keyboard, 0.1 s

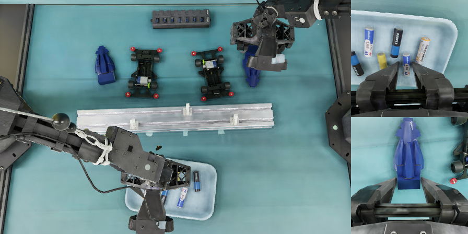R 211 766 405, -1 100 2, -100 -1 7, 48. L -43 772 63, -1 100 0, -100 -1 4, 24. Camera 792, 0 96 27, 100 0 0

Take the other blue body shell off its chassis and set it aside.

R> x20 L> x1
